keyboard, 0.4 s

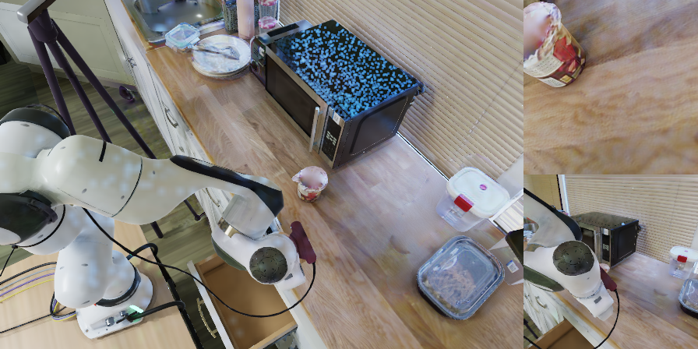R 66 902 406, 16 84 52, 42 42 -81, 84. Camera 983, 0 82 57, 100 0 0

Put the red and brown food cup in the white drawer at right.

> d19 f3 w40 i1 q12 l12
